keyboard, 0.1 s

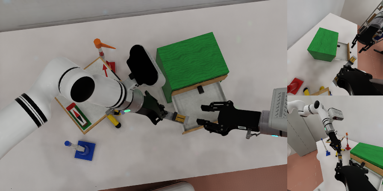R 157 742 149, -85 48 21, 36 23 91, 35. L 47 758 164, 52 85 4, 42 -22 -88, 12. Camera 935, 0 97 26, 100 0 0

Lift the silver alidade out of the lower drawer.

R> a1 f1 s2 L> x12
